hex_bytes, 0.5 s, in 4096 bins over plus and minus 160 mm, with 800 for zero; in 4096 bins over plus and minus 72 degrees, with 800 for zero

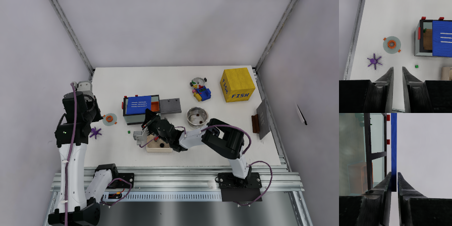R -129 806 484, -74 12 67, -3 -99 14, 7. L -325 675 418, -12 55 82, 99 -1 15, 11. Camera 966, -2 86 51, 100 2 0

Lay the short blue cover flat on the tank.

7D970780B8137EA801FFF7F58057F87FB800807DEE
